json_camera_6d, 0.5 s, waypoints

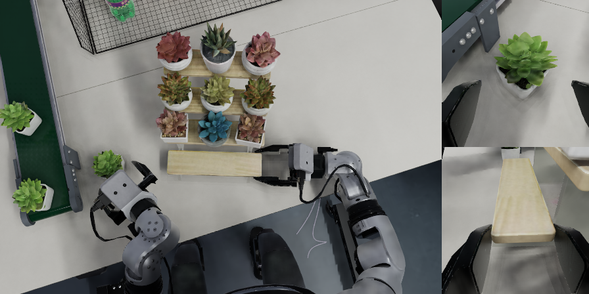R 80 38 799, -98 -1 20, 5 -97 24, 51. L -203 63 765, -58 -49 65, 74 -66 17, 78. Camera 825, 0 -23 -97
{"right": {"position": [0.080, 0.038, 0.799], "rotation": [-0.188, -0.241, -0.952, 0.052, -0.970, 0.236], "gripper": 0.051}, "left": {"position": [-0.203, 0.063, 0.765], "rotation": [-0.343, -0.575, -0.743, 0.736, -0.656, 0.168], "gripper": 0.078}}

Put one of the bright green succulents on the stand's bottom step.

{"right": {"position": [0.080, 0.038, 0.799], "rotation": [-0.188, -0.242, -0.952, 0.052, -0.970, 0.236], "gripper": 0.009}, "left": {"position": [-0.231, 0.044, 0.817], "rotation": [-0.362, -0.573, -0.735, 0.722, -0.671, 0.168], "gripper": 0.079}}
